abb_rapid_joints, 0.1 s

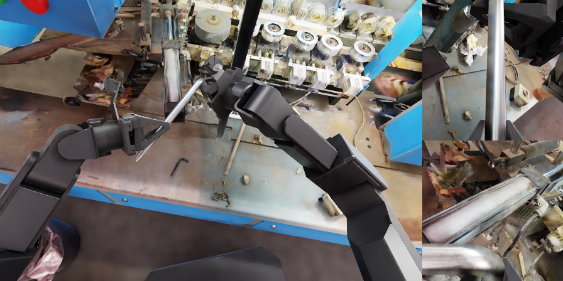R joints -62 20 49 -94 -41 -5 60, 577 0 342, 73 51 -45, 66 -70 28, 15. L joints 57 -45 -48 99 114 1 -49, 480 107 338, 26 -92 -31, -62 -40 67, 14. Camera 230 88 766, 42 -16 -89, -18 -98 9
T_ROB_R: MoveAbsJ [-61.8,19.7,49.2,-94.4,-40.7,-4.6,60.1], vmax, fine, tool0;
T_ROB_R: g_MoveTo 14.7;
T_ROB_L: MoveAbsJ [57.1,-45.3,-48.2,99.1,113.7,1.5,-49.2], vmax, fine, tool0;
T_ROB_L: g_MoveTo 14.1;

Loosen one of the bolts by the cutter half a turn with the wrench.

T_ROB_R: MoveAbsJ [-61.8,19.7,49.0,-94.7,-40.7,-4.5,59.7], vmax, fine, tool0;
T_ROB_R: g_MoveTo 0.0;
T_ROB_L: MoveAbsJ [57.5,-45.2,-48.3,99.1,113.4,1.8,-49.4], vmax, fine, tool0;
T_ROB_L: g_MoveTo 0.0;
